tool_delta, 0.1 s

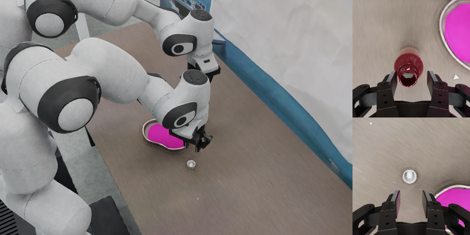R 47 989 720, 0 100 2, -89 -1 46, 32. L 70 958 959, -1 100 0, -91 -1 -41, 42. Camera 1105, -1 76 65, 100 1 0

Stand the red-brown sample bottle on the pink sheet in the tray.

R505498496501503499501 L501494505500500500499
